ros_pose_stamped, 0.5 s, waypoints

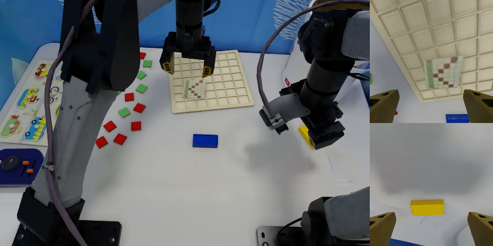R 236 -243 63, 1 -9 -100, 94 33 -2, 81. L 394 11 63, -9 3 -100, -11 -99 -2, 73. Camera -81 -12 539, 55 4 -83, 4 -100 -3
right_pose: {position: {x: 0.2357, y: -0.2426, z: 0.0631}, orientation: {x: 0.577, y: 0.815, z: -0.034, w: 0.031}}
right_gripper: {position: 0.0811}
left_pose: {position: {x: 0.3936, y: 0.0109, z: 0.0627}, orientation: {x: -0.997, y: 0.057, z: 0.044, w: 0.015}}
left_gripper: {position: 0.0727}

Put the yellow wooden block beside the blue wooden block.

right_pose: {position: {x: 0.2361, y: -0.2640, z: 0.0513}, orientation: {x: 0.566, y: 0.822, z: -0.040, w: 0.046}}
right_gripper: {position: 0.0821}
left_pose: {position: {x: 0.3980, y: -0.0042, z: 0.0503}, orientation: {x: -0.998, y: 0.053, z: 0.043, w: 0.000}}
left_gripper: {position: 0.0720}
